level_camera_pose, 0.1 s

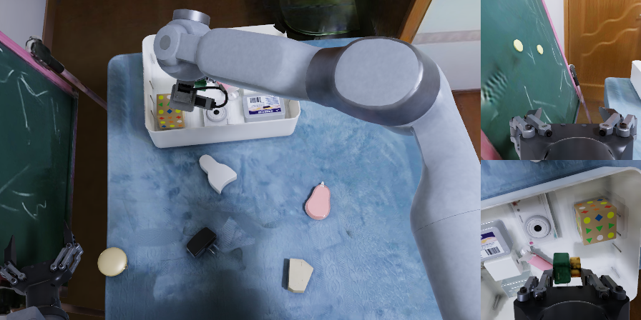R -91 923 634, -4 90 44, -99 -10 11, 40. L -355 884 282, -29 30 91, 95 0 31, 90. Camera 1016, 0 90 43, 100 0 0
R477731408496590544401490511040 L411721321471530591595500531090

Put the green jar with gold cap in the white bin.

R478735411497589545401490513000
